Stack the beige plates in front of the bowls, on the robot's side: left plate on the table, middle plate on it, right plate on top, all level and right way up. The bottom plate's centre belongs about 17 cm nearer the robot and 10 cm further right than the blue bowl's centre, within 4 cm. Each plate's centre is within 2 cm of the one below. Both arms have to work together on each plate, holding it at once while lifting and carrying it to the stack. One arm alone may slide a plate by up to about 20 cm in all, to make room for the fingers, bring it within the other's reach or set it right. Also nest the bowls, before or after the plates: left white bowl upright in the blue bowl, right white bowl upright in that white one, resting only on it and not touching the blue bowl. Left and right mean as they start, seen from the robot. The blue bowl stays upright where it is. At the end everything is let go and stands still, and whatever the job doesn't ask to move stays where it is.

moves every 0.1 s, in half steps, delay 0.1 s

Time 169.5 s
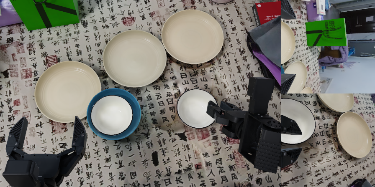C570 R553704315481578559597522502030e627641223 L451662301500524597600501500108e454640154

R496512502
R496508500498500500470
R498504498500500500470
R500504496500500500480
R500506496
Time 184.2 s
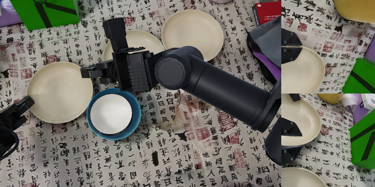C570 R461707344438572532577545546023e567635278 L418713324507576565587463533006e430653206

R486520498 L492500499
R488516499 L492500499
R490512497 L492500499
R492510497 L492500499
R492510499 L492500499
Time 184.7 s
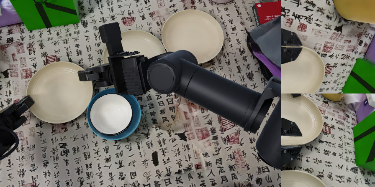C570 R459711344438572532577545546023e563635278 L418713324507576565587463533006e430653206

R492512499e489490507 L492500499
R492510499e491488507 L492500499
R496506500 L492500499
L492500499
R496500498500498500477 L492500499
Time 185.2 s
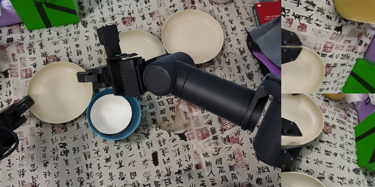C570 R458713344439572532577545546023e561633279 L418713324507576565587463533006e430653206

R498500498500498500477 L492500499
R498498498500500500486 L492500499
R497498496500500502495 L494500499
R496498498500500502495 L496500500
R498498498500500502495
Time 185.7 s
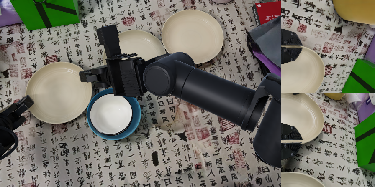C570 R458713344439572532577545546007e561633279 L417713324507576565587464534006e430653206

hold
hold
hold
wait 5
R496468502 L494468501
R494436503 L494438503
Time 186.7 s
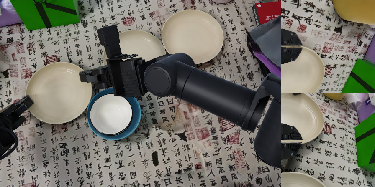C570 R458712343438572532576545546007e563633279 L417712324506576564587464534006e430653207

R501404506 L501402506
R510388503 L508388503
R534402484502502500495 L534400484506502501494
R556418466 L554418468506504501494e515508476
R566458458 L563454459e505504454
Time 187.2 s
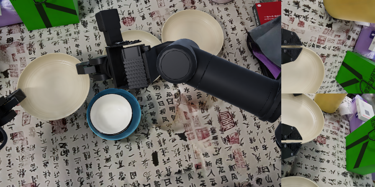C570 R461690339439572532577545545007e574632282 L421691320505576564588465534007e432654208

R561482459502502500495 L559478459
R563494459 L561488459
R539496476 L539492476e491492461
R539498478500504500495 L537494476500502498493e481486455
R550500466 L551496464
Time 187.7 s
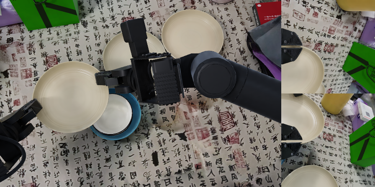C570 R474685330438571533577546545006e591636277 L433686311506576565588465533007e434655198

R563504459 L564500457500504498493
R541502477 L541498475e506496464
R541502479 L539498475e504494464
R552502468502504498495 L552496466
R563506459 L564500457500504498493
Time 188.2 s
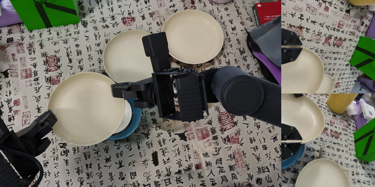C570 R487685319438571534577546544006e604637270 L445686302507576565588465531007e437654187

R541504479 L542498473
R541502479 L541496475
R554502470500504498495 L554494466e513488457
R565506461e558494453 L564498457e512484447
R541506477e534500466 L542500473
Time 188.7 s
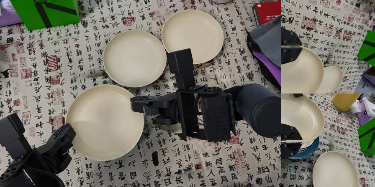C570 R497685311439571534578546543006e615635263 L456686294508576565589465530007e442653178

R541506477 L542500473500504498493
R554502470502504498495 L552496466
R565504461 L564498457e514478451
R543504479 L542498473e492480469
R541510479 L542502473
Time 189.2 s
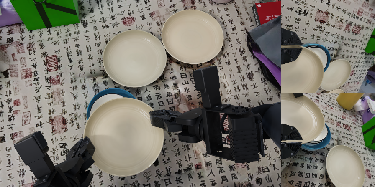C570 R508685302439572535578546542006e627631254 L467686286509576565589465529007e446649168

R554512470502504498495 L552504466500504498493
R565514460 L564508455
R543510479 L542504473e493478473
R541520481 L540512473e485476474
R549530474502504498496 L550522468502504498493
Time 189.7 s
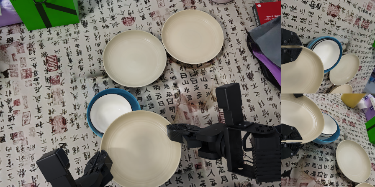C570 R519687294439571536578546542006e637623246 L477688279509575565589465528007e448643159

R561540461 L560532457
R552554468 L551544464
R541568477 L542558471e497486488
R534568482 L533560476e493492495
R526546489 L524538483
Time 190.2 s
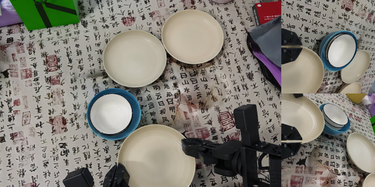C570 R528697287439571536579546541006e642618240 L486699272510575565590465527007e449638153

R519540496e498514482 L517532490
R514540502e494520481 L513532495
R514540502 L513530495
R512530503500504498496 L510522499
R511524505 L510518501
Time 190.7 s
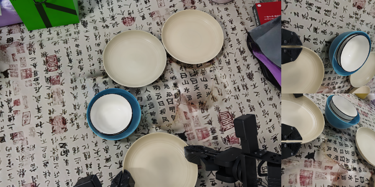C570 R531707285440571536579546540006e641621236 L489708269510576565590465526007e449638153

R511522505 L510514501
R509518505 L508512501
R509518505 L508510501e491504507
R509518505 L508510501e491504507
R509518505 L508510501
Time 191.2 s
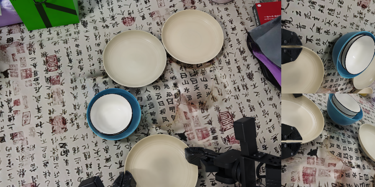C570 R532711284440571536579547539006e640623235 L489712269510576565590465526007e449639154

R509514505 L506506501
R507508507502502498519 L506502501500502498517
R507506507502502498519 L506498503500502498517
R508506503502500496516 L505496505500500498515
R508508501500500496507 L505494507500500498506
